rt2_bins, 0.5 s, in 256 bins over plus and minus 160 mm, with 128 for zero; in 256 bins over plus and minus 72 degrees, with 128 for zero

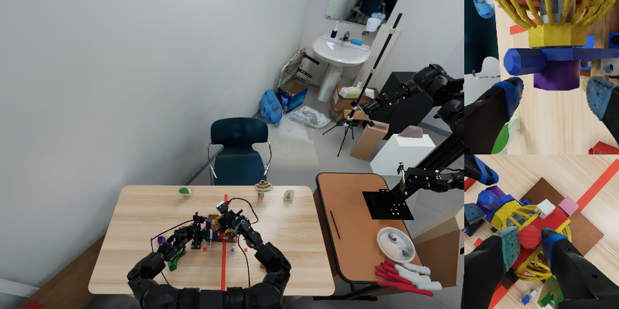R 387 -9 190, 46 46 -76, 66 -75 -5, 16. L 386 76 126, 58 -48 -66, -72 7 -69, 53. Camera -68 -62 1273, 62 0 -78, -1 -100 -1

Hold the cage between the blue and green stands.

0 128 128 128 128 128 128 255 124 130 133 128 128 128 105
